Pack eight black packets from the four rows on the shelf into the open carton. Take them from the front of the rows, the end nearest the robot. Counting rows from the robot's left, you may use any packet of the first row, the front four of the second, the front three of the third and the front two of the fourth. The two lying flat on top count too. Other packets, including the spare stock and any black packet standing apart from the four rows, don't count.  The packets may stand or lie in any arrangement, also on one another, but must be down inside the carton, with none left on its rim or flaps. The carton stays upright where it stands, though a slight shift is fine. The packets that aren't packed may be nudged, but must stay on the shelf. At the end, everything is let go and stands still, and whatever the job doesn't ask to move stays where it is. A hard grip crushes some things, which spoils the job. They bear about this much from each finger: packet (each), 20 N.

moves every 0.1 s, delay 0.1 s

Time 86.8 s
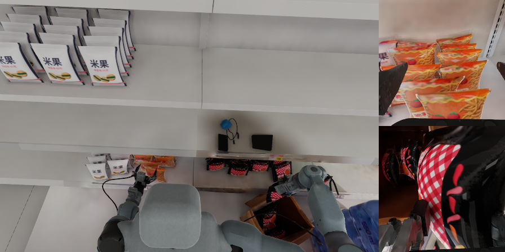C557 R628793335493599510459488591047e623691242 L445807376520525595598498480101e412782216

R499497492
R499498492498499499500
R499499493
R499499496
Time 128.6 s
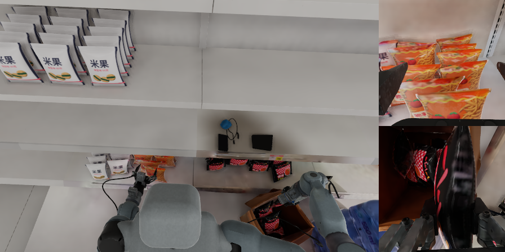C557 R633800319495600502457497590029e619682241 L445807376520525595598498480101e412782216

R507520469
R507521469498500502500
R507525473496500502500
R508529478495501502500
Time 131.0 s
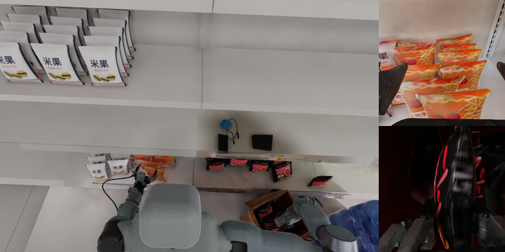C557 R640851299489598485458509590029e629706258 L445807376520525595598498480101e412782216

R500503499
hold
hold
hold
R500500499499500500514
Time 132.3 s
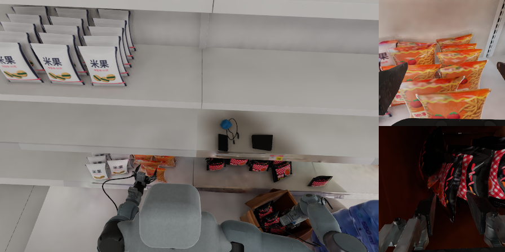C557 R640826300494600494458503591040e623689247 L445807376520525595598498480101e412782216

R484454529508499497509
R480462538505499498521
R479468542503499499516
R478471547502499500525
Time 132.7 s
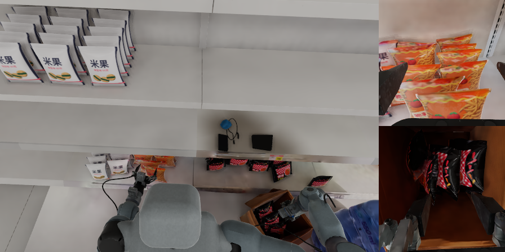C557 R631809316496600501459498591063e620684243 L445807376520525595598498480101e412782216

R479471546502499500517
R479472545502499500525e509511513
R480473542502499500517e510514515
R485479533501499499517
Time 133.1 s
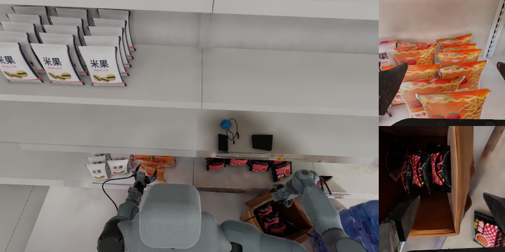C557 R624800330496600502458496591088e623688246 L445807376520525595598498480101e412782216

R490484526501500499509
R495492513501500500505
R499496505
hold
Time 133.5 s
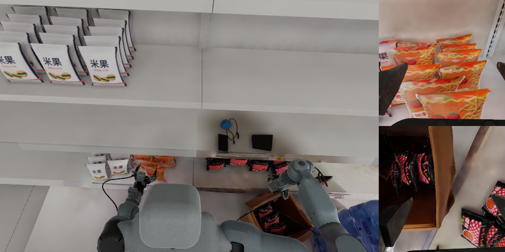C557 R621796337497600503458495591096e625692249 L445807376520525595598498480101e412782216

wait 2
R492506507504501502500
R483513514508502504500
R477518516509502506500
R475519518510502506500
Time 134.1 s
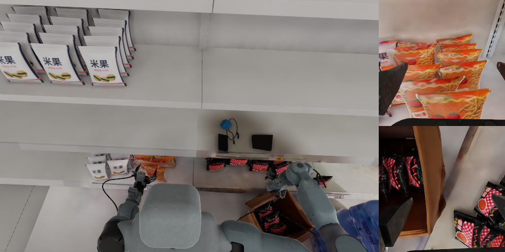C557 R616800342491599513460484591096e625692249 L445807376520525595598498480101e412782216

R474519519510502506500
R473519517510501506500
R474520518510501506500
R473520518510502507500
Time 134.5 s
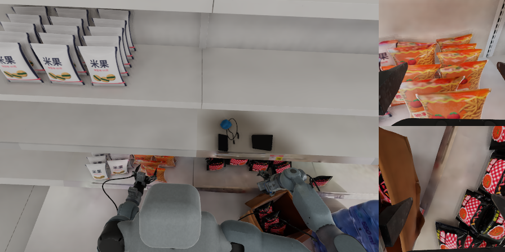C557 R606807350484594529465467588096e626694249 L445807376520525595598498480101e412782216

R482513510506501505500
R483513509504501503500
R479516517506502503500
R471520519507501505500
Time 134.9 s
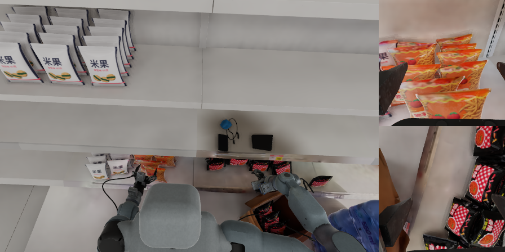C557 R597813357478589540470455584096e627699252 L445807376520525595598498480101e412782216

R481514511504500504500
R482514511502501503500
R479516517503501503500
R472519519503501504500
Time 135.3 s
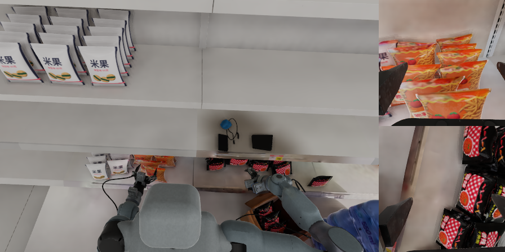C557 R588819363474586544473450582096e629706257 L445807376520525595598498480101e412782216

R483514511
R483513512
R480516517
R472518521500500502500
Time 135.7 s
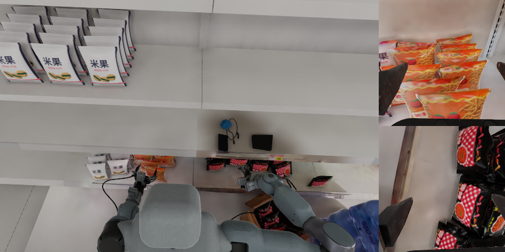C557 R580826368473586544475449582096e630716263 L445807376520525595598498480101e412782216

R483511515
R484510515499500501500
R481514519498500500500
R473516522497500501500
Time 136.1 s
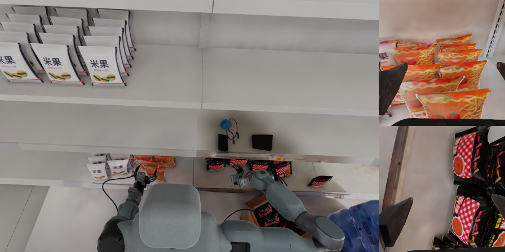C557 R573831374472586543475451583096e630726269 L445807376520525595598498480101e412782216

R484510515
R485509515499501500500
R485512515498501500500
R481511515
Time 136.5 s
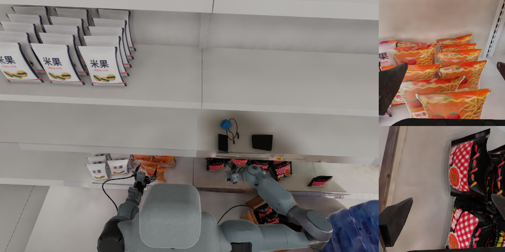C557 R565836379472587540476453585096e628736277 L445807376520525595598498480101e412782216

R488509513498500500500
R490508509
R494504506
R496504504
